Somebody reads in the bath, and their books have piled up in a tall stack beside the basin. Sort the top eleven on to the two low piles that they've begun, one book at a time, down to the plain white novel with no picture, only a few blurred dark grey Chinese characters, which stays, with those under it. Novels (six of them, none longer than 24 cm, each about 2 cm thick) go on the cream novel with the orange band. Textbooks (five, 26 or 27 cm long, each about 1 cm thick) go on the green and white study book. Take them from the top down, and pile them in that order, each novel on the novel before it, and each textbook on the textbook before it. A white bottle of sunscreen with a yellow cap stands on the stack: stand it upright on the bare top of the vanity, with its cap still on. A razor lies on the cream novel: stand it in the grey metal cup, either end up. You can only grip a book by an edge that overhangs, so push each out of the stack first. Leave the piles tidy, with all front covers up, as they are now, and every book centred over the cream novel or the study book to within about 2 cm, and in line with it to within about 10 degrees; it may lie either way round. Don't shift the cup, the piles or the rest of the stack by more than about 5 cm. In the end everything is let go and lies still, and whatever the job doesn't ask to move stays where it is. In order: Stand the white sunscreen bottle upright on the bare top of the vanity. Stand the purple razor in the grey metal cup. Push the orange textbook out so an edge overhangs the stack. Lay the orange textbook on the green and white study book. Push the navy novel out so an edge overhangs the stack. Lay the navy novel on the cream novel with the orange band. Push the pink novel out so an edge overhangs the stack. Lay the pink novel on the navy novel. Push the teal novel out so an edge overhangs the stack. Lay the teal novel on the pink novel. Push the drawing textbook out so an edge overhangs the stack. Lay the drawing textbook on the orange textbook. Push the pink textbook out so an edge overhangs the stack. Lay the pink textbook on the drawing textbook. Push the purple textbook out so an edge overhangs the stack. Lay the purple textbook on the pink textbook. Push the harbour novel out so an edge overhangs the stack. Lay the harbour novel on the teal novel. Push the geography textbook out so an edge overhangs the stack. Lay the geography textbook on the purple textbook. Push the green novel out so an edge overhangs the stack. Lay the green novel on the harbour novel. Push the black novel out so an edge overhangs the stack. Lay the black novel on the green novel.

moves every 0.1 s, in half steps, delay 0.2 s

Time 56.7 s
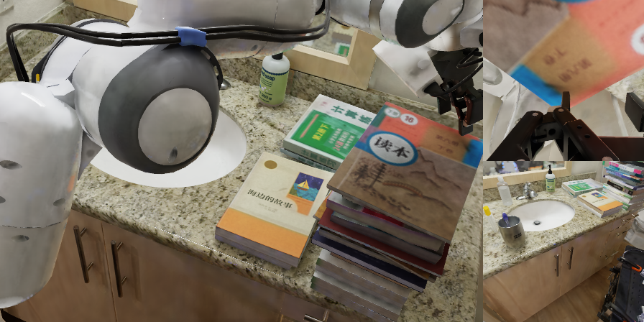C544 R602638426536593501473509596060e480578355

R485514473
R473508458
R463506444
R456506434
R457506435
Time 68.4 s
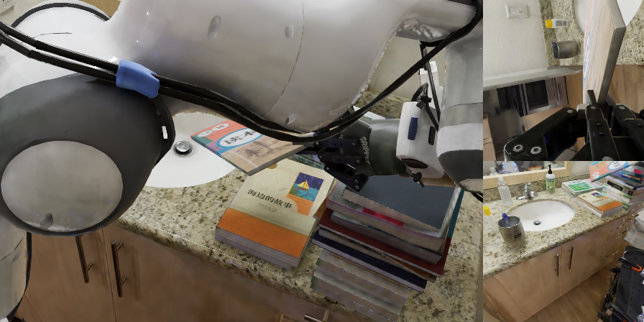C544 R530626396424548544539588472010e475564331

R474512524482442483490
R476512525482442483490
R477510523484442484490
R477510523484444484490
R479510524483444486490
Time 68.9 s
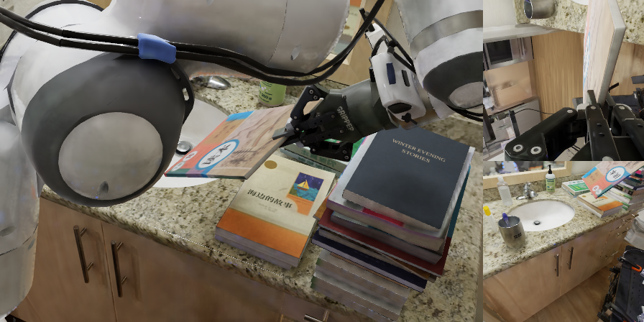C544 R523629402423562513559577477010e475567340

R480510523483444486490
R480510523483442489490
R481510524483442489490
R483508522483442489490
R484506523483442489490
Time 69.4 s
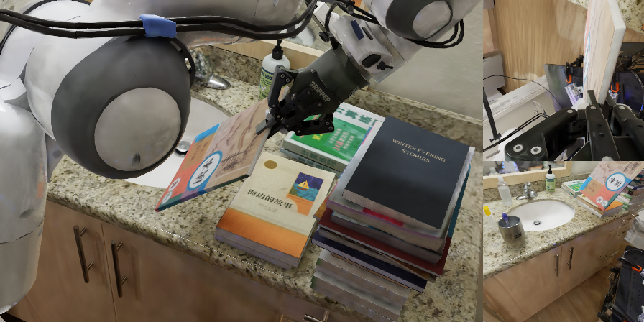C544 R517632407433572483574567491010e473570348

R487504523485442490490
R490502522485442490490
R493502522486442493490
R494500520487442494490
R499498519488442497490
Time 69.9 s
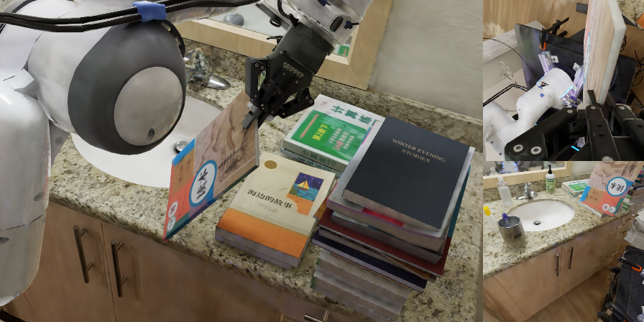C544 R513633412452577457581557512010e470573356

R502496518490440500490
R508494517492440502490
R510492517493440503490
R513494516495440504490
R514498519497440505490
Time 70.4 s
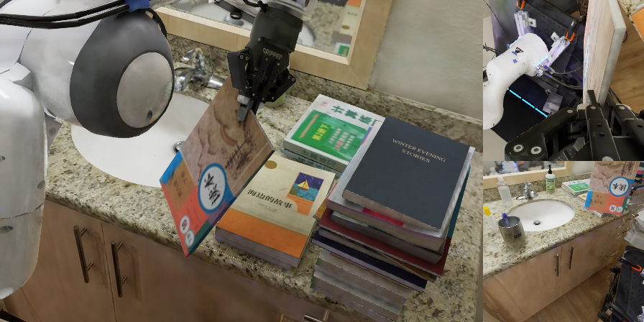C544 R512633416478577440574553541010e464575361

R512500518497440505490
R508502513496440507490
R503506507494440505490
R497508501493440507490
R497510505493440507490
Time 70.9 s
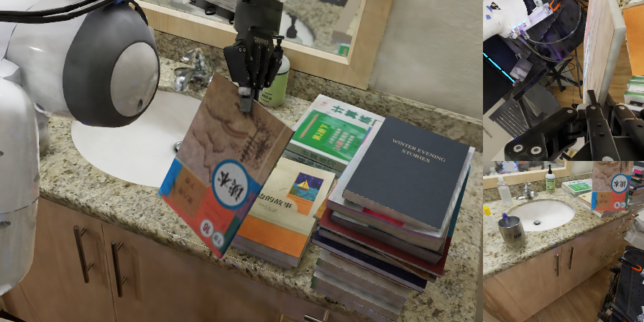C544 R513633421501577436556553564010e459574362

R498512513491440506490
R503514528489440505490
R506516541485440504490
R512518554483440503490
R517518564482440502490
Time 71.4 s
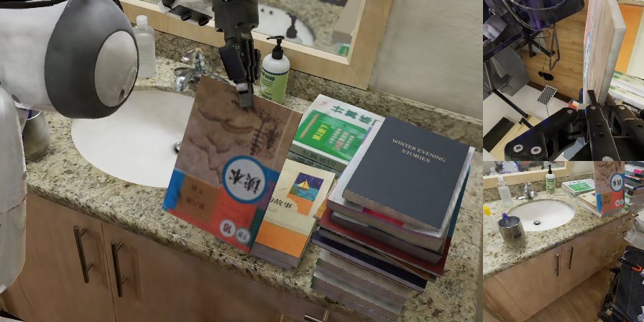C544 R513634428524575438531554578010e455572362

R522522575482440502490
R524524582481440499490
R527526588479442498490
R528524594479442498490
R523518569481458499490
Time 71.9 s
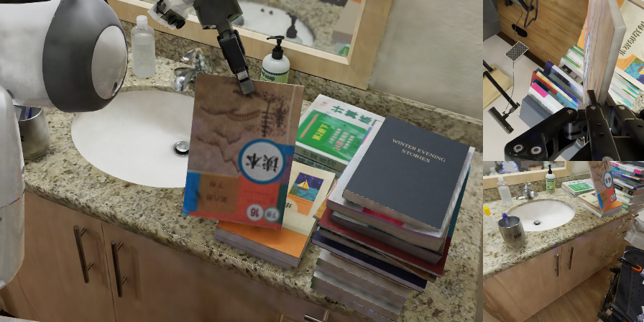C544 R515637440545571446506558581010e452574365

R525516573481460499490
R528514580481458499490
R527510567484464499490
R527514574482462498490
R529516582482458498490
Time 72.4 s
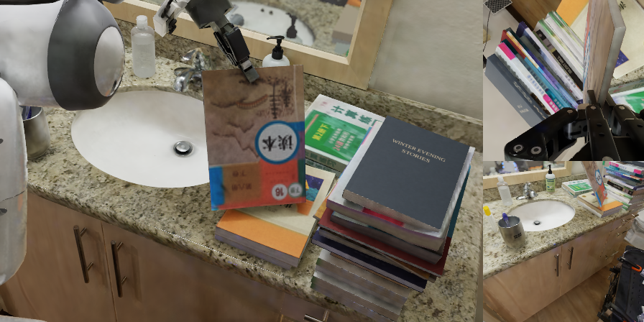C544 R517640454559567456486563577010e450578369

R527514571482464498490
R527516574482464498490
R527518571481466497490
R527516571482466495490
R523514555483474496490
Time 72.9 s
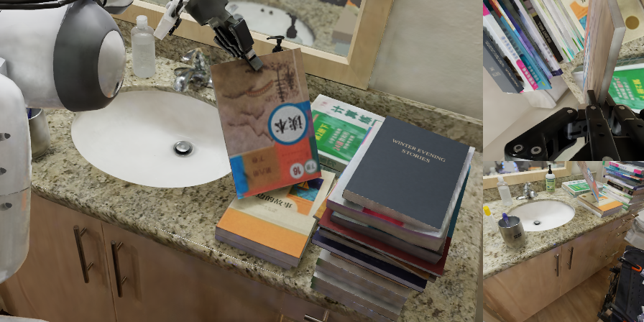C544 R520641466569564467472567569010e450581372

R522514546485478497490
R524512540485480497490
R525510538485480497490
R522510535486482495490
R522512532488484497490
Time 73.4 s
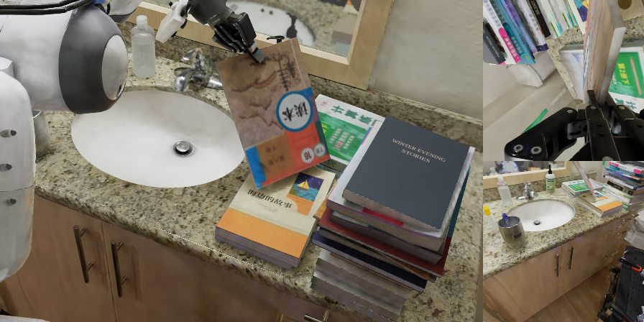C544 R521643475575561475463570562010e450584375

R521512529488486497490
R521512526487486498490
R523512527487488498490
R523510523488490497490
R522510517489492498490
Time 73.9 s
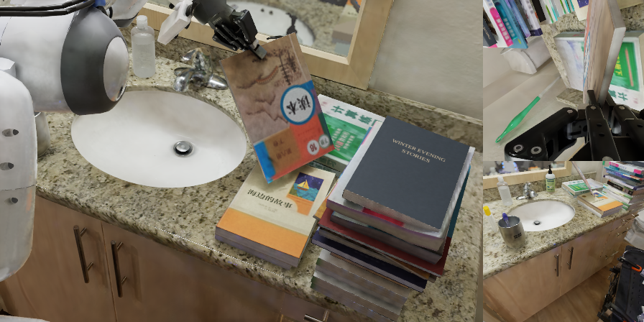C544 R522644478577560479460571558010e450585376

R521510512489494498490
R520508509489496498490
R520508506489496498490
R520508506489496498490
R518508505491498499490
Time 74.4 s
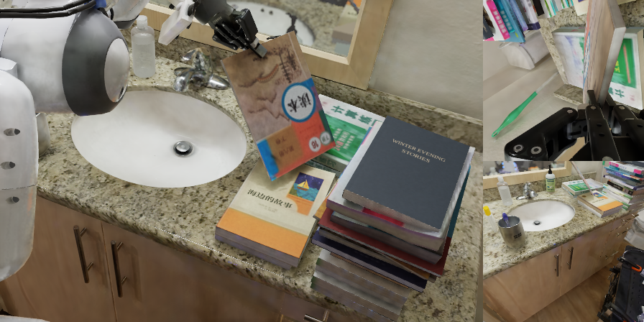C544 R523644480578559480459573555010e450587377

R512506503
R506502502
hold
R496496495
R495496494
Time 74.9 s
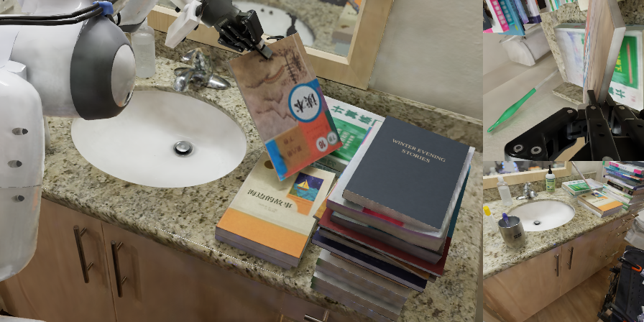C544 R526645481579558479459574553010e451589378

R496498495
R498498496
R498500496
hold
hold
